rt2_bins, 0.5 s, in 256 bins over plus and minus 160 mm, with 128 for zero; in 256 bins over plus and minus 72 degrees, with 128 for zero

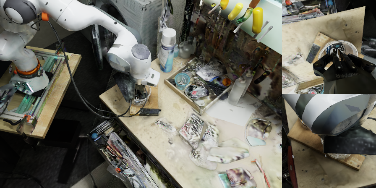R 616 -67 36, -7 10 -99, -64 76 12, 17. Camera 791 -768 1068, -13 56 -82, 98 22 0

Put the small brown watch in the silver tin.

0 127 129 133 128 128 128 255
